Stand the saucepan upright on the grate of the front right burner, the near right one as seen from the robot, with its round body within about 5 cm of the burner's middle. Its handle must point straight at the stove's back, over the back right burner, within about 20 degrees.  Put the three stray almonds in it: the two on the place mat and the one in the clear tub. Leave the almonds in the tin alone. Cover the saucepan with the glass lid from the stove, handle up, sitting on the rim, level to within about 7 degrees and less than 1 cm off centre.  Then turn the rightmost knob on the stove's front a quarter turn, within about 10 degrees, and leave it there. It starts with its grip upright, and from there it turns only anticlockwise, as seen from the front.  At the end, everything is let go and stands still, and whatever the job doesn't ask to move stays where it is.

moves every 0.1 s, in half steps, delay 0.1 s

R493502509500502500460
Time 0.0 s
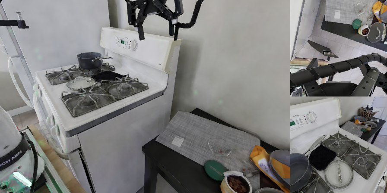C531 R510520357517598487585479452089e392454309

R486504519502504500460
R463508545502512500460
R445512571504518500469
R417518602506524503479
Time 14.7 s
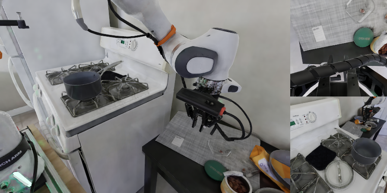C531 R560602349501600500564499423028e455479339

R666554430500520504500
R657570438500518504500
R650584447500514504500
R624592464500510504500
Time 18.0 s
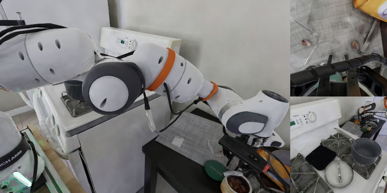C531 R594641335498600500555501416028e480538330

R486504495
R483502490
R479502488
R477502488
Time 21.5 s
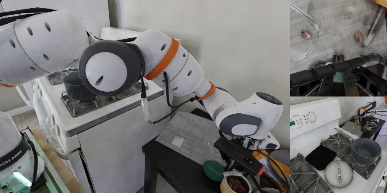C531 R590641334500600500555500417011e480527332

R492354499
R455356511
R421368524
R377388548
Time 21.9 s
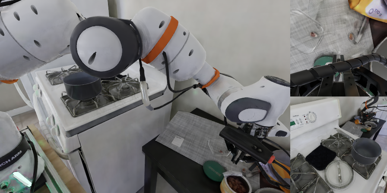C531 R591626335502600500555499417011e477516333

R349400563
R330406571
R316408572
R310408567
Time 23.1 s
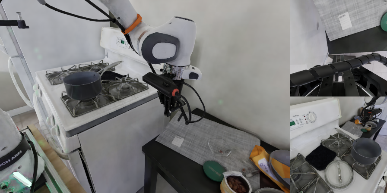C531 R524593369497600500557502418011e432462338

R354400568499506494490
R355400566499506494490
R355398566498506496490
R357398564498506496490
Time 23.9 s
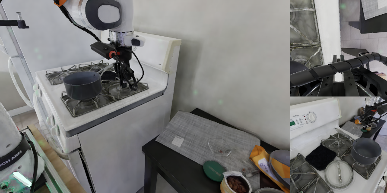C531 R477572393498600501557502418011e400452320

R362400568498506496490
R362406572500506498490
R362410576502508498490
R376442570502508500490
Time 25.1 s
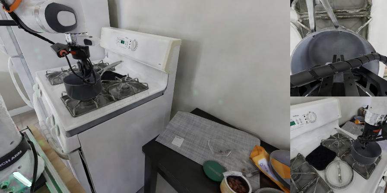C531 R433581410500600499557499418011e391453318

R511546533502506500490
R515516534504506498490
R517498534504506498490
R515488532504506496490
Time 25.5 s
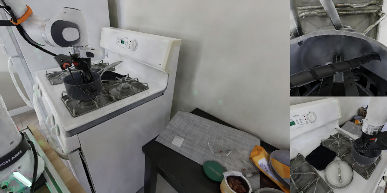C531 R433591410499600499557500418011e396453325

R515484532502506496490
R515484530502504496490
R515484530
R515486528
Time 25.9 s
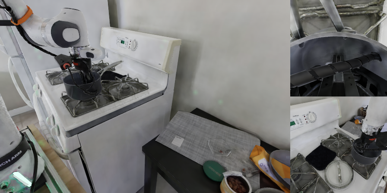C531 R433590411499600499556500417011e396453326

R512490521
R507496513
R502500504
hold
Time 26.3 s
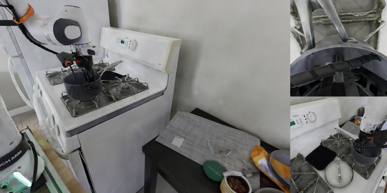C531 R435589414501600501555500417011e396453326

R498502496
R498500496
R498498496
R498498496
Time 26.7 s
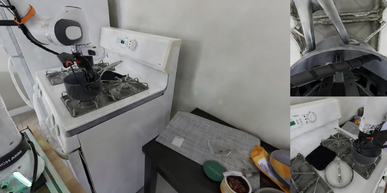C531 R435589415500600500555500417011e397453327

R498498496
R500498498
hold
hold
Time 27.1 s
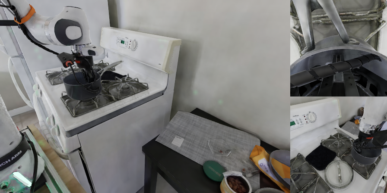C531 R435589414500600500555500417011e397453327

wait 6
R500498498500500500524
R500498498500500500524
R500498498500500500524
R500498498500500500515
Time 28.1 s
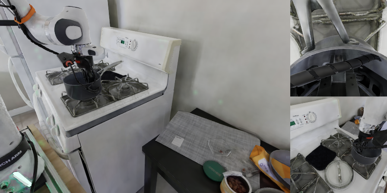C531 R435589414500600500555500417025e397453327

R500484498502500500506
R500472498
R500436500
R498402500
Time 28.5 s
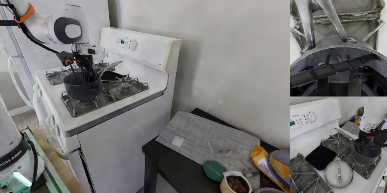C531 R435587414500600499555499417036e395453325

R500364500
R502338498
R517350490
R530370483506498503500
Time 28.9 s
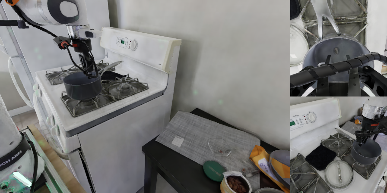C531 R437569414502600498555497416036e389453316

R562424468506498503500
R589466457506496503500
R620514444506494501500
R641546434504494500500
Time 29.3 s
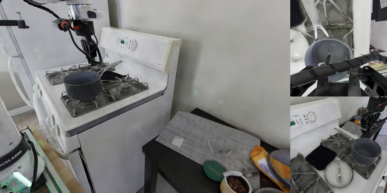C531 R446554408503600501554499416036e385455309

R652568433506494499500
R655580435506492497500
R657586440507492495500
R659586442507492495500
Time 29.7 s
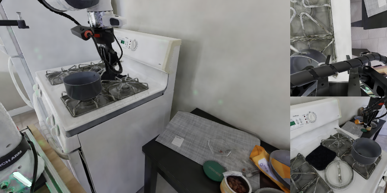C531 R469560396504600502555500416036e389454312

R659586442507492493500
R663584442507492493500
R667582443505494492500
R671580443505494492500
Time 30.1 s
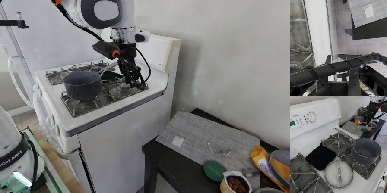C531 R491570384507600506556501417036e399453318

R675580443505494492500
R676584446505494492500
R676586446507494495500
R678586446507494493500
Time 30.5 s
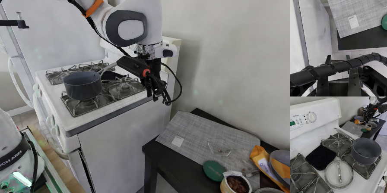C531 R514579373511599507558500418036e414454326

R681588444507494493500
R683588442507496491500
R685590440505496490500
R687590441505496490500
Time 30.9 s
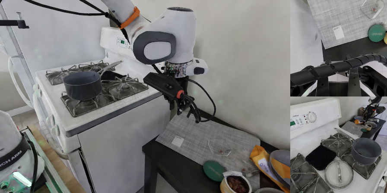C531 R537588362513599511559501419036e432461333

R687590441505496490500
R687592443507496491500
R685592442507496491500
R685594444507496493500e637640496
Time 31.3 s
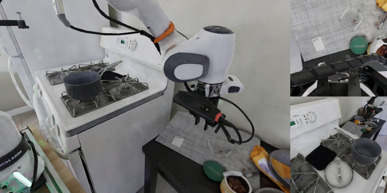C531 R561597350517598512560500420036e450472335

R682596446509494493500e632656487
R682600448509494493500
R673612455507494493500
R665622462507496493500
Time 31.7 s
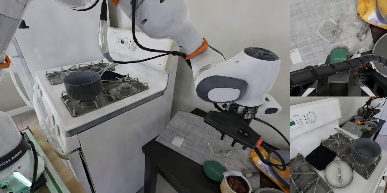C531 R584607339519597514561500421036e466490332

R641622478507496495500
R622618490507496495500
R592596503507496495500
R571576511505496494500
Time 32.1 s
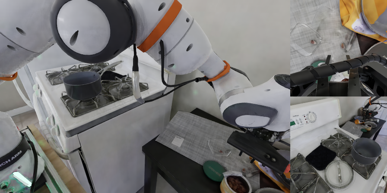C531 R600621332519597515561500421036e477512328

R549552517505498494500
R534534520505498494500
R522524518
R514520518
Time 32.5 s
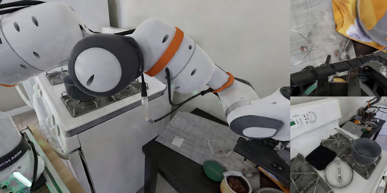C531 R607626331520597516562500422036e480525326

R509520515
R505522515
R503520512
R503516510
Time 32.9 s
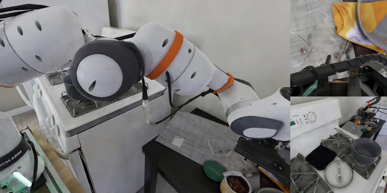C531 R608627333521596516563500422036e480527326

R504508504
R504500502
R504496500
R502494500
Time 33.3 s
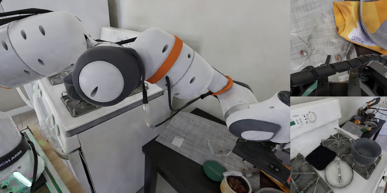C531 R608629334521596518562501422036e481529326

hold
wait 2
R494504495
R493508493
R487520491
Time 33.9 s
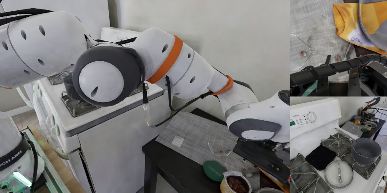C531 R608629334521596518562500422036e481529326

R483532488
R487542491
R492548495
R498546500
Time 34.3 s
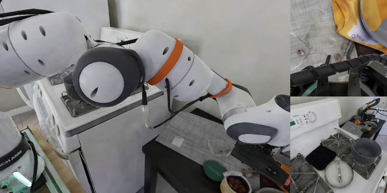C531 R607633333521596517562500421036e481530326

R504540504
R505532507
R507526507
R506520505
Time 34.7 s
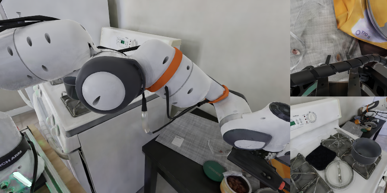C531 R606639333520596517562501422036e481534326

R506518505
R506512505
R506508503
R506504503
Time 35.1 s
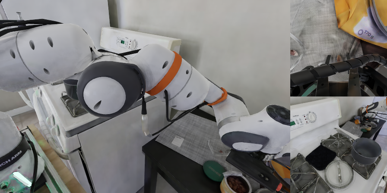C531 R606641333521596517562500422036e481535326

R506502503
R506502503
R506502503
R504504500
R502504500
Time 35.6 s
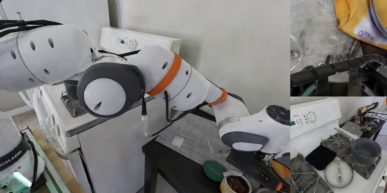C531 R606641333521596517562500422036e481536326

hold
hold
hold
R500508500
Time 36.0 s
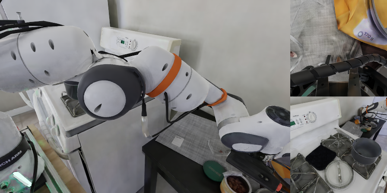C531 R606641333522596517562500422036e481537326

R500514500
R498514500
R496514500
R494514499
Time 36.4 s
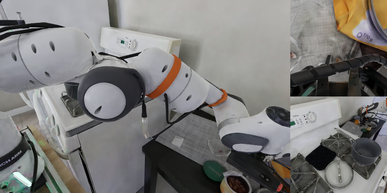C531 R607641333522596517562500422036e481537326

R494514499
R494514499500500502464
R494514499500500502464
R492514501500500504468
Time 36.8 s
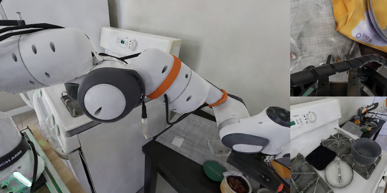C531 R608641333523596517562499422027e481538325

R489516505500500504477
R487516507500500504487
R485516507500500504489
R485516507500500504489
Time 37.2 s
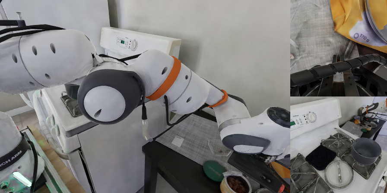C531 R608641333523596517562499422011e481538325

R485516507500500504489
R485516507
R485516507
R483502504
R480490502
R472458495
R465426490
R453388485
R445356486
R413358503499500508490
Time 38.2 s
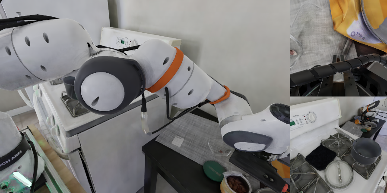C531 R607635331524596518562499422011e480530325

R383372520497500510490
R341394542495500510490
R311408555493502511490
R287414561493502511490
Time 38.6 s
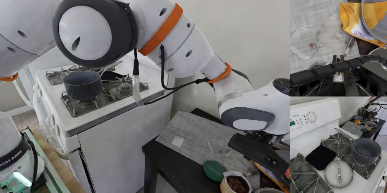C531 R600619335523596518563499422011e476508329

R267418557493504513490
R262416550493506513490
R264412548493506511490
R270406547493506509490
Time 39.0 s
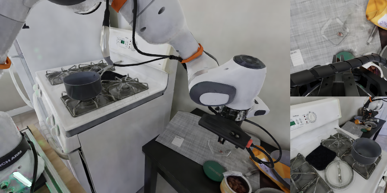C531 R576610347518597515564500423011e463486336

R274406547493506509490
R278406546493506507490
R282408546493504507490
R284410544493504505490
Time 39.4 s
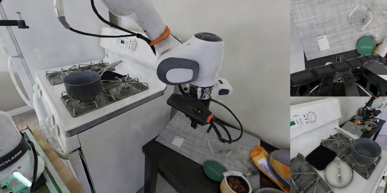C531 R550599357514598513564501423011e445469338

R288412545493504505490
R290414545495506506490
R290418547497506506490
R288420545497504508490
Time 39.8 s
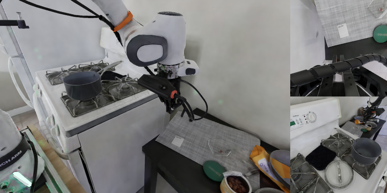C531 R526589368512599509564499423011e425458333

R290420545495504508490
R293420543495504508490
R297420540493504505490
R301424536493504505490
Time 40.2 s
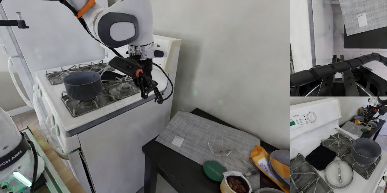C531 R500578380508599508564501423011e407453323

R306426533492504503490
R310430531492506503490
R314432529492506503490
R316434532493506505490
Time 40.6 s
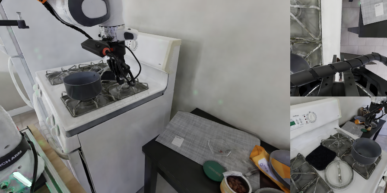C531 R474567391505600505564501424011e390453313

R318434532495506506490
R322440532495508506490
R326446533493508505490
R344474528493508505490
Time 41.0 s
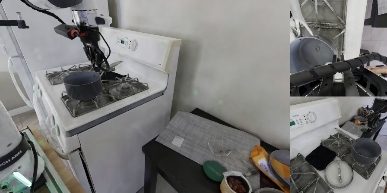C531 R448557401503600504565501424011e380456304

R365500524493508505490
R398552512493508505490
R426592500494508503490
R457634492494508503490
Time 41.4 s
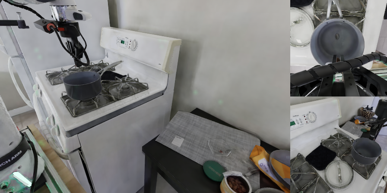C531 R428557408501600502565501424011e378457302

R479664486496508502490e550476565
R492658483496508502490
R494644481496508502490
R496604481496508502490
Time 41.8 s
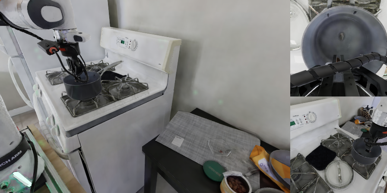C531 R424577408500600501565501424011e383455310

R496574483496508500490
R498542484498506498490
R500522484498506496490
R502510482498506496490
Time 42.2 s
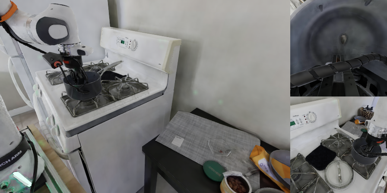C531 R424588409498600501564502423011e389453319

R502506480498506496490
R504504478498506496490
R504504478498506496490
R504504480498504496490
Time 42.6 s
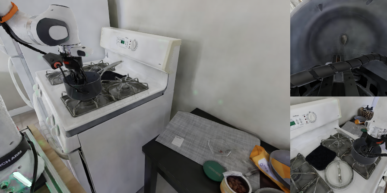C531 R423589409498600501563502423011e389453319

R504502482
R503498488
R503496492
R502494498
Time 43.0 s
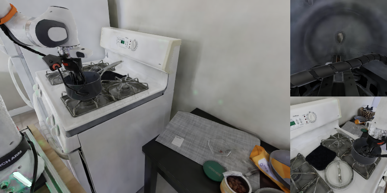C531 R424589407499600500562500421011e388453319

hold
hold
hold
hold
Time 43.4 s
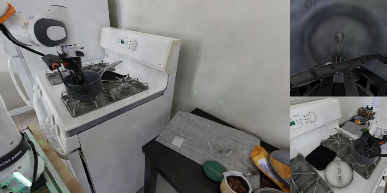C531 R424589406500600500562500422011e388453317

hold
R498502500500500502519
R498502500500500502519
R498502500500500502519
R500502500500500502510
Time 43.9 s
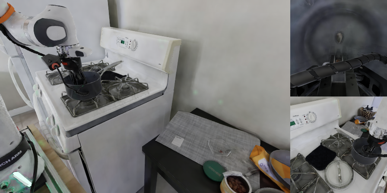C531 R424589406500600500562500422025e388453317

R500488500
R500476500
R498436500
R498400500
